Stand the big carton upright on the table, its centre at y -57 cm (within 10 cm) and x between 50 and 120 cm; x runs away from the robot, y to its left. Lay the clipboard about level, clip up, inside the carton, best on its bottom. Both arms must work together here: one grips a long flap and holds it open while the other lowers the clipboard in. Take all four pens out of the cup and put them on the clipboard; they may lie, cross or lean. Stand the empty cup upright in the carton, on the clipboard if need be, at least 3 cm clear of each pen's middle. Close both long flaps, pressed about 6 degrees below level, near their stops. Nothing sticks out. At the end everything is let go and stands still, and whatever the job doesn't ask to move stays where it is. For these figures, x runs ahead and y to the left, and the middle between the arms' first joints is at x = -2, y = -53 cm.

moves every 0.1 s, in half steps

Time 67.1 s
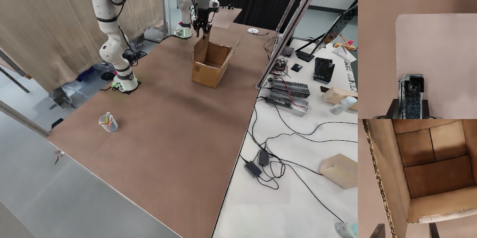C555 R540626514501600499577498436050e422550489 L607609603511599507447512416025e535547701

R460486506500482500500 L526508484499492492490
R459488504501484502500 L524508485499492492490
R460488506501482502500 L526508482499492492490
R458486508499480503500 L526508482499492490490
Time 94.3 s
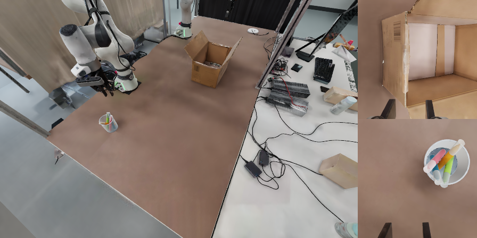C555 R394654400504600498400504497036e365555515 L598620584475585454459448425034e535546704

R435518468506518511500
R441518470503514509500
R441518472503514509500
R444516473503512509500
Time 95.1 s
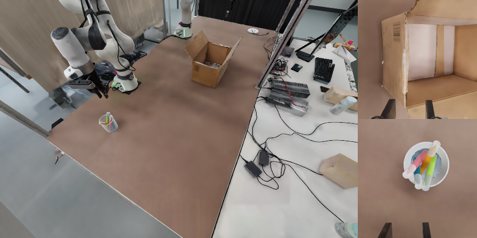C555 R387655398504600499400504508036e368552512 L599620584475585454459448425034e535547704

R453516476503508509500
R458516479503506508500
R464516481501504508500
R466516482501502508500
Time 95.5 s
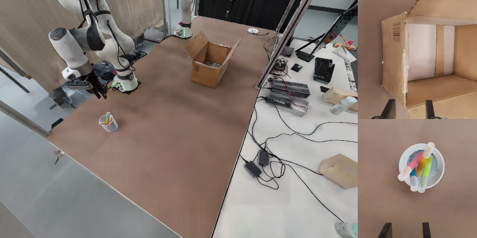C555 R385655397503600500401503511036e368552511 L599620584475585454459448425034e535547704

R467514484501502508500
R467514486503502508500
R472514487503500508500
R481510490502500506500
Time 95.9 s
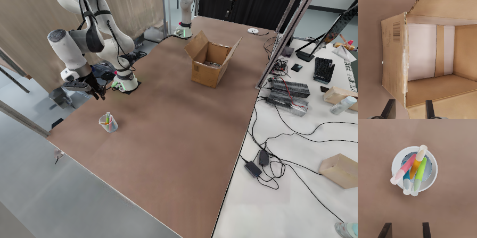C555 R382656396501600500401501512036e369551510 L599620584475585454459448425034e535547704

R489506493
R497502497
hold
R503496501
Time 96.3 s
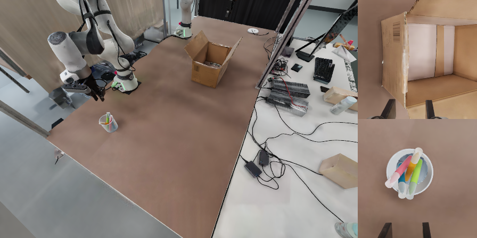C555 R381657395499600501401499512036e370550507 L599620584475585454459448425034e535547704

R503496503
R503496503
R503496503
R503496503
R503498503
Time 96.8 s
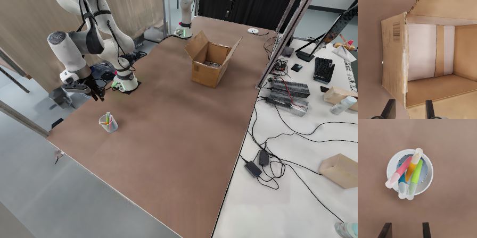C555 R381657394499600501401499511036e370550507 L599620584475585454459448425034e535547704

R503498503
R503500503
R502500506
R502502506
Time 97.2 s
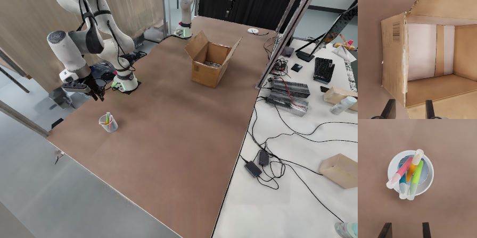C555 R381656394500600500401500511036e370550508 L598620584475585454459448425034e535547704

R502502506
R502504506
R502504506
R501502504
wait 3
R497514484493514505500
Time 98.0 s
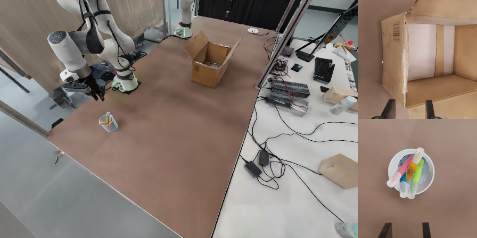C555 R382657395500600500401500511036e370550508 L598620584475585454459448425034e535547704

R492530467486526509500
R487546452479538512500
R486558443478544514500
R485564440476546515500
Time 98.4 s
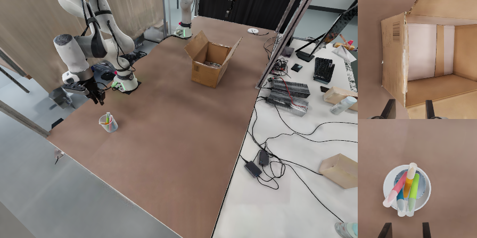C555 R380661389496599490404499528036e373549506 L598620584475585454459448425034e535547704

R484564436476548515500
R483564434476548515500
R483566434475548513500
R482568438476542511500
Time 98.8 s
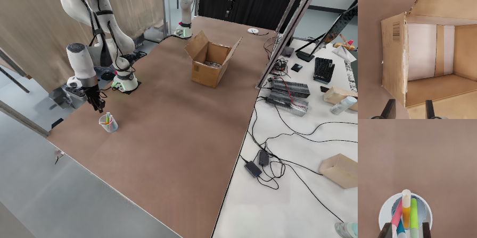C555 R378669381486597479413498549036e379546497 L598620584475585454459448425034e535547704

R484572442479536507500
R485574452487526505500
R488570462492516503500
R492556471496510501500
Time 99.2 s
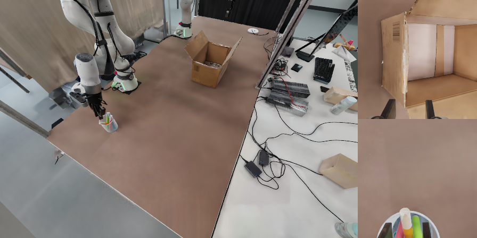C555 R376678377481595475419500559036e385545486 L598620584475585454459448425034e535547704

R492544471498506501500
R494536470
R494532470
R494530472
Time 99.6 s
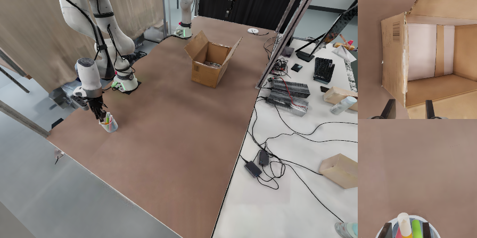C555 R375682376481595475420500560036e386545479 L598620584475585454459448425034e535547704

R493528475
R493528475
R493528475
R493528475
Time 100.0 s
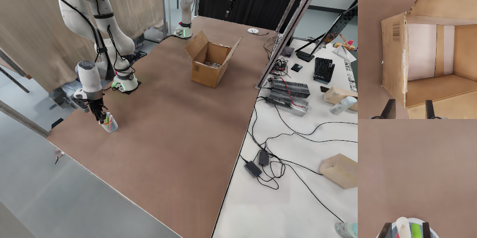C555 R375685375481595475420500560036e387546476 L598620584475585454459448425034e535547704

R494522477
R496518478
R497512480
R498510482
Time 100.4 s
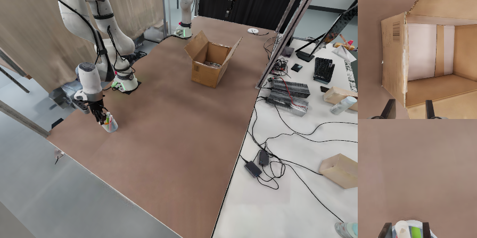C555 R374687374481595475420500560036e387546473 L598620584475585454459448425034e535547704

R498508482
R498508484
R499508485
R499506490
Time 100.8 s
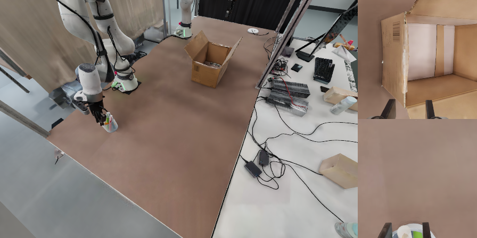C555 R374687372481595475421500561036e388546471 L598620584475585454459448425034e535547704

R500504494
hold
hold
hold
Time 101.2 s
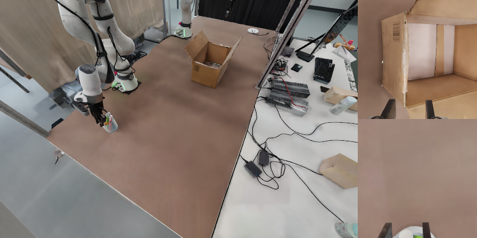C555 R374688372480595475421500561036e388547470 L598620584475585454459448425034e535547704

hold
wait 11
R499500504
R499502504
R499502504
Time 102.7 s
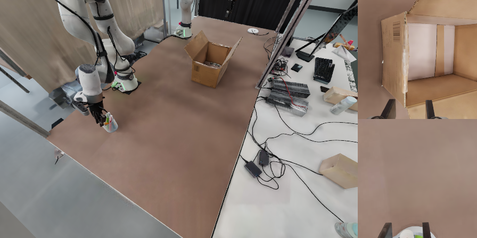C555 R374688372480595474421500561036e388546470 L598620584475585454459448425034e535547704

hold
hold
hold
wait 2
R499500503501500502464
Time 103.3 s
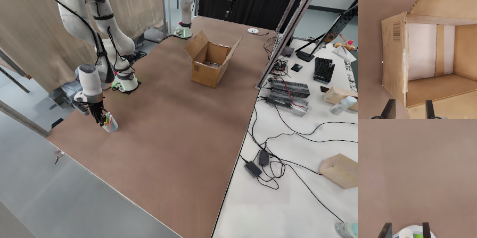C555 R374688372480595474421500561034e388546470 L598620584475585454459448425034e535547704

R499500504501500502464
R499500504501500502467
R499498504500500500477
R501498502500502500486
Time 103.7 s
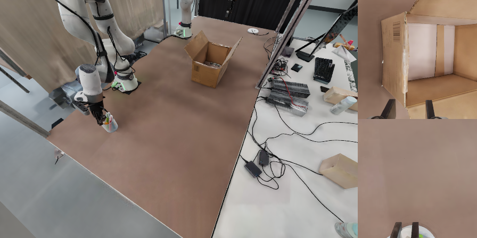C555 R374688372480595474420500560014e388546471 L598620584475585454459448425034e535547704

R501500502500502500486
R497488497500502500486
R495478491
R489458487
R487444481
R484430478
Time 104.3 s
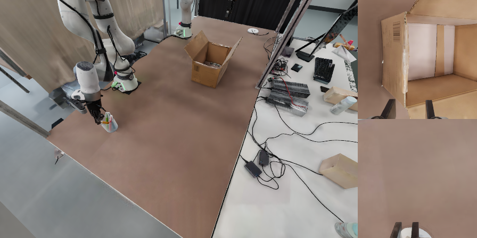C555 R373684372480594474421500561014e387546474 L598620584475585454459448425034e535547704

R485424476
R487422475
R489422474
R491424474
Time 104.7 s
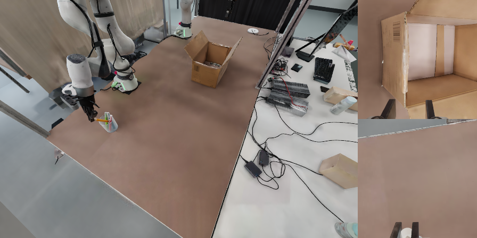C555 R369672369479594474421499562014e385545483 L598620584475585454459448425034e535547704

R491426474
R491426474
R492428471
R498448477
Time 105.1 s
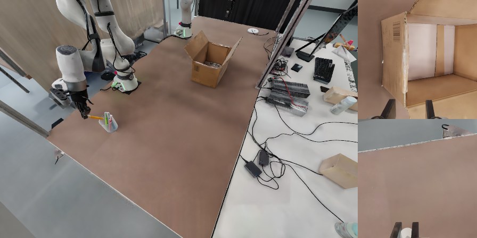C555 R366661366478594474421499562014e384545488 L598620584475585454459448425034e535547704

R504470482
R508490487
R509502488
R511504488
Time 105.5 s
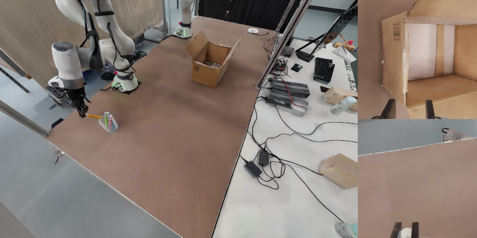C555 R366658366479594474421500561014e383545490 L598620584475585454459448425034e535547704

R509502488
R504502488
R499504492
R496504495
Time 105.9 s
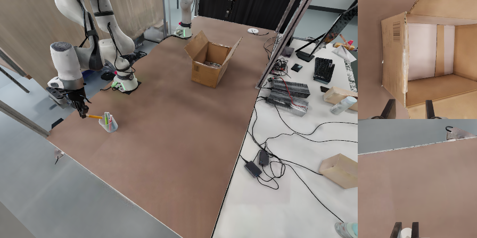C555 R367658364480595474421500561014e383545489 L598620584475585454459448425034e535547704

R497504497
hold
hold
hold
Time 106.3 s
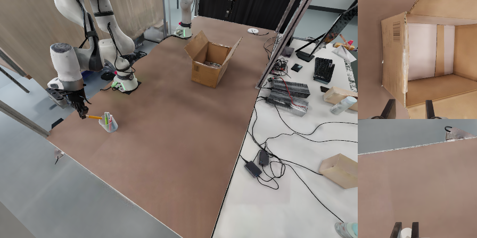C555 R367658364480595475421499561014e383545488 L598620584475585454459448425034e535547704

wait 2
R530496513501500497490
R557494524503500497490
R580492533507500495490
R594490543506500494490
R598488548506502494490
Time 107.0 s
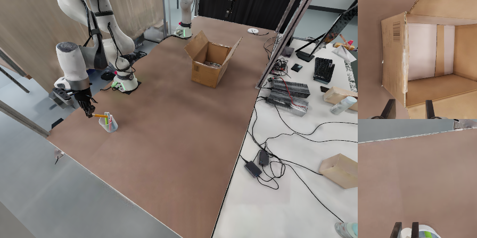C555 R377658366482596478420499559014e384545489 L598620584475585454459448425034e535547704

R593488552506502494490
R594490556506504494490
R594490556506504494490
R590490555506504494490
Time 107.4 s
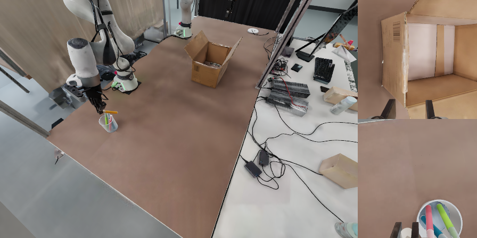C555 R389657371484597481419498559014e384545492 L598620584475585454459448425034e535547704

R590490555506504494490
R590492555506504494490
R587492554506504494490
R587492554506504494490
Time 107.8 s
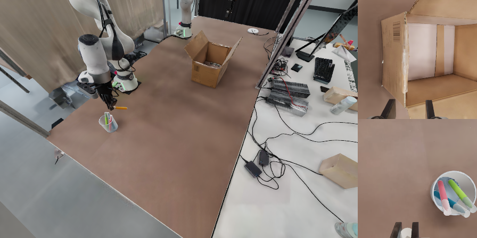C555 R405655377488598486419499558014e383545494 L598620584475585454459448425034e535547704

R585492555506504494490
R582492552505504496490
R584492551505504496490
R584490551505506496490
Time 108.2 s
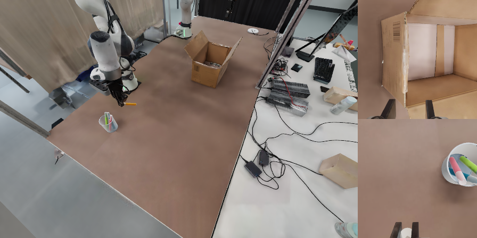C555 R418655383491599489418499558014e383545495 L598620584475585454459448425034e535547704

R583490547507506495490
R582488545507506495490
R582486545507506495490
R579488542507506495490
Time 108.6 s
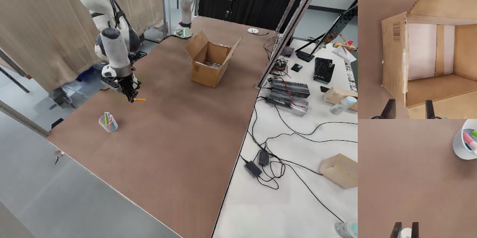C555 R432654390495600493418500558014e384545495 L598620584475585454459448425034e535547704

R581490543508506497490
R581490543508506497490
R581492541508506497490
R581494541508506497490
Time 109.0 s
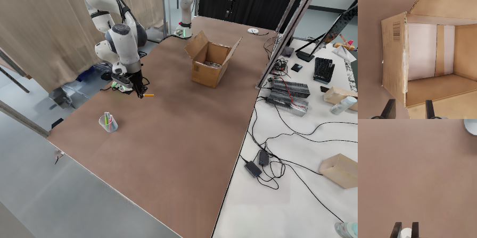C555 R444652396499600497418501558014e384545495 L598620584475585454459448425034e535547704

R582496541508506499490
R581498541508506499490
R581498543508506499490
R581498543508506499490
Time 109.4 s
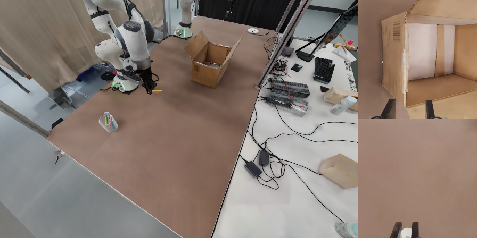C555 R457651403501600500418501557014e386545493 L598620584475585454459448425034e535547704

R579498542508506499490
R579498544508506499490
R580500546510506499490
R578500547510506499490
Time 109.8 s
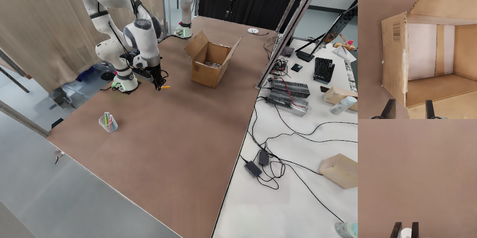C555 R470651410504600505418501557014e389545491 L598620584475585454459448425034e535547704

R578500547508506499490
R579500548508506497490
R577500549508506497490
R578500551508506499490
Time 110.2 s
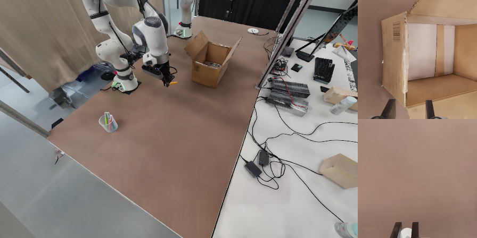C555 R480650417507599508418501557014e392545489 L598620584475585454459448425034e535547704

R578500551508506499490
R575502550508506499490
R576502552510506499490
R576502554510506499490
